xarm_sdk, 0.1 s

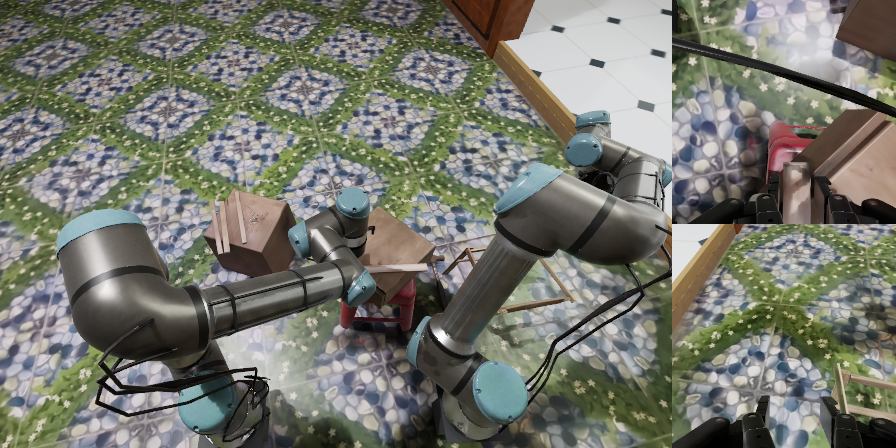R 444 -740 436, -54 -26 -80, -36 93 -7, 45. L 356 -13 384, 0 1 -100, 100 0 0, 32. Camera -127 20 1312, 57 0 -82, -3 -100 -2
right.set_servo_cartesian([444.0, -740.4, 435.8, -175.3, -36.8, -162.0])
right.set_gripper_position(441)
left.set_servo_cartesian([356.1, -12.8, 383.9, -179.9, -0.5, 90.2])
left.set_gripper_position(313)

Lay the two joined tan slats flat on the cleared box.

right.set_servo_cartesian([444.0, -740.5, 436.0, -175.3, -36.8, -162.0])
right.set_gripper_position(437)
left.set_servo_cartesian([370.5, 8.6, 428.8, -179.9, -0.1, 93.7])
left.set_gripper_position(629)
